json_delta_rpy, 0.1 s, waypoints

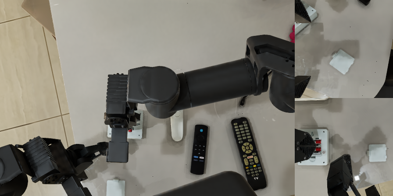R 313 76 90, -8 2 -100, 27 96 0, 0. L 227 155 59, -10 -40 -91, -36 87 -34, 101. Camera 157 44 1074, 21 -5 -98, -23 -97 0

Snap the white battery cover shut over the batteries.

{"right": {"position": {"x": 0.6, "y": 0.4, "z": 0.6}, "rotation": {"roll": 0.1, "pitch": 0.0, "yaw": -0.3}}, "left": {"position": {"x": -32.3, "y": -16.0, "z": 6.0}, "rotation": {"roll": 15.2, "pitch": -15.7, "yaw": -23.3}}}
